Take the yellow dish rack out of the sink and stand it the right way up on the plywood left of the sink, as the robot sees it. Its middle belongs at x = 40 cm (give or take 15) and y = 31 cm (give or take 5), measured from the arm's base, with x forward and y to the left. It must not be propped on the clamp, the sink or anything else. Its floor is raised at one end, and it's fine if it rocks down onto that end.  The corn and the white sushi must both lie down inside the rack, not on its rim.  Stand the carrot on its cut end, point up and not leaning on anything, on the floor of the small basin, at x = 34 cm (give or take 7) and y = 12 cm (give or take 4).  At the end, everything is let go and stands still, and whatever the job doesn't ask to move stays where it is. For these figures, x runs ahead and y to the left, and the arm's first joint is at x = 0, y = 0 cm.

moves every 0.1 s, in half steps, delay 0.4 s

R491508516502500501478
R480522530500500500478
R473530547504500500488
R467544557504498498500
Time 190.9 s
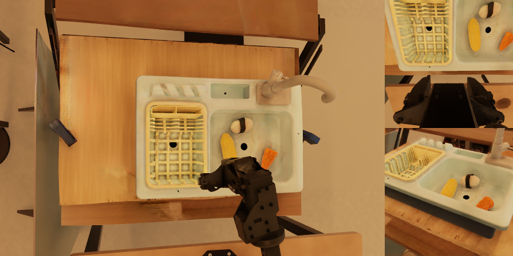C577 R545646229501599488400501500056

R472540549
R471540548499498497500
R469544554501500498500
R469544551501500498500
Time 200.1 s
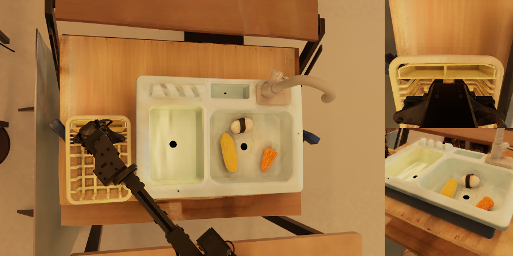C577 R491690248500600500400500498017

R502512501
R501508498
R498504499
hold
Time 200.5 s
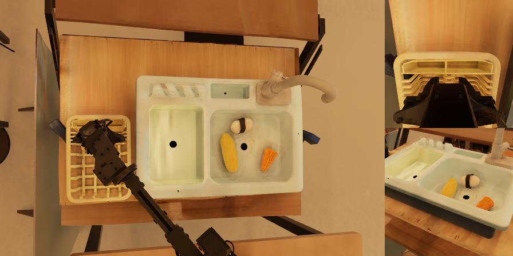C577 R490690248499600501400499498031

hold
hold
hold
hold
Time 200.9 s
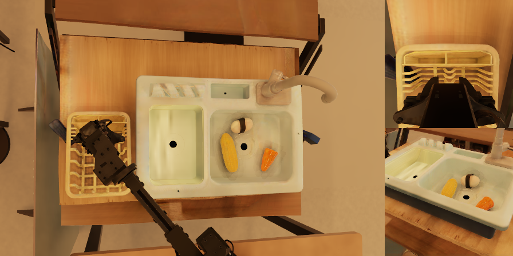C577 R490691248499600500400499498031

R504462505504506500500
R508426507509510500500
R542410508509516496521
R573402509510524494521
R584420514511524497511
R586448515511520497500
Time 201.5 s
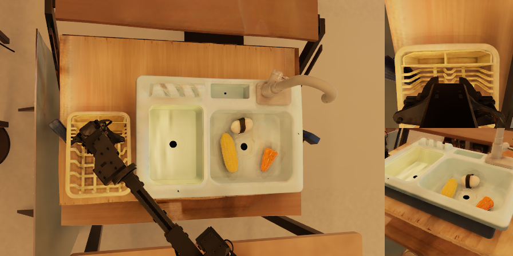C577 R490691248500600500400500502031

R581458512511518497500
R554468510508512498500
R557472509508512498500
R571480508508514498500
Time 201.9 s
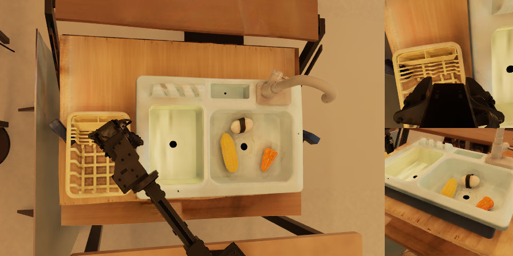C577 R501676249501600504401500515051

R584476511509518496500
R565478512509514496500
R561482510508512498500
R571484508508512498500
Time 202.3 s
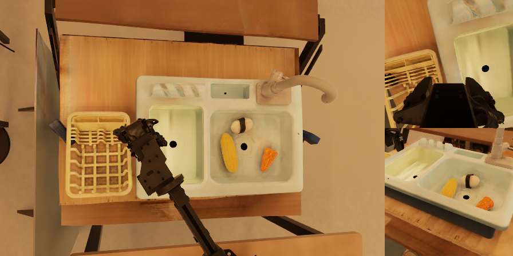C577 R512673250503600507403501523051

R583484508507514495500
R565484507507510495500
R562486505507508495500
R573486505507512495500
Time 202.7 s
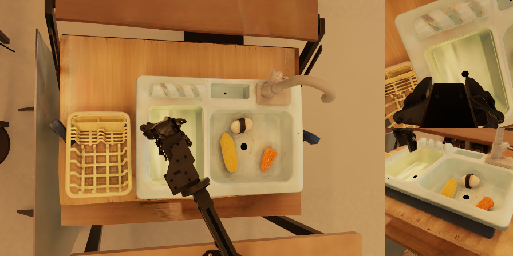C577 R524671252504599511406501533051

R584484506507516495500
R568486506507512495500
R565490507507510495500
R572494507507512495500
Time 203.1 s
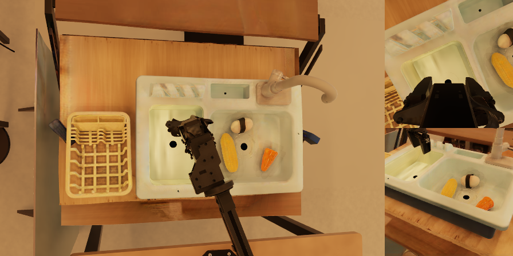C577 R536670253507599513409501541051

R585494505507514495500
R565494503505510496500
R563506503503512495500
R563520503503512495500
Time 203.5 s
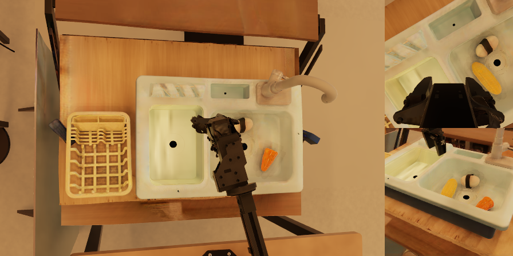C577 R548669255509598516413500549051

R564524502501512494500
R559522501500510496500
R538514501500504496500
R527516497500504496500
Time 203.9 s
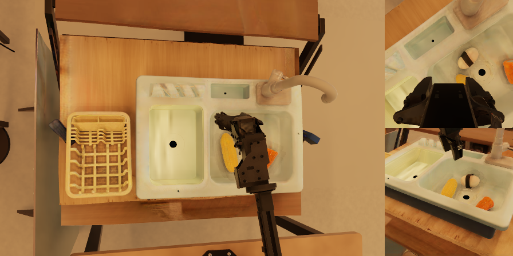C577 R560670256512598519418499557051

R520522498500504496500
R517524498
R519520499499504497500
R515518497
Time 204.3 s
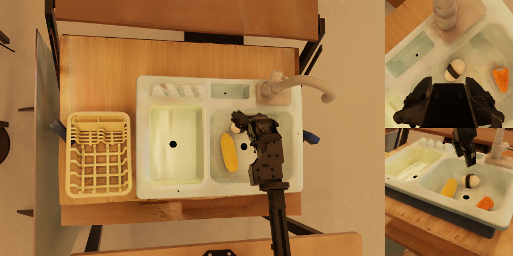C577 R568672257514597521422498562051

R515516497499504497500
R514514499
R514514499500502496500
R513512498
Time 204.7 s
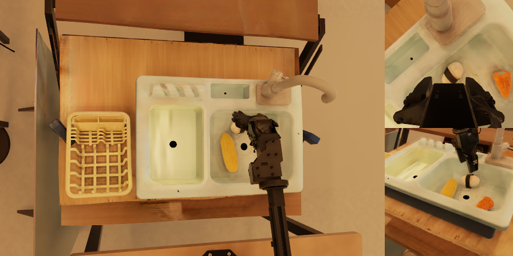C577 R570676257515597521423498564051

R511506497
R508502498
R505502499
R505500499
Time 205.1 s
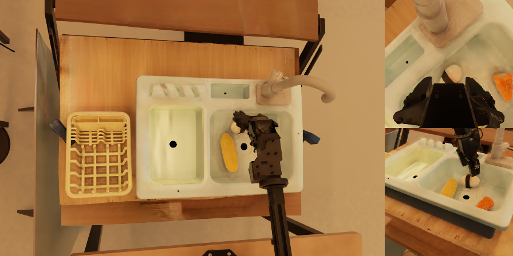C577 R571679257515596521424497565051

R508502498
R505502499
hold
hold
hold
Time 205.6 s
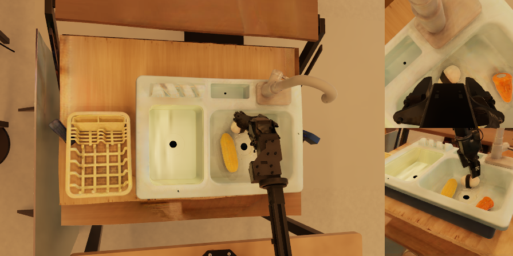C577 R572679257516596521424498565051

hold
R500516500
R499530497499500502500
R500542496
R501544498
R499536497
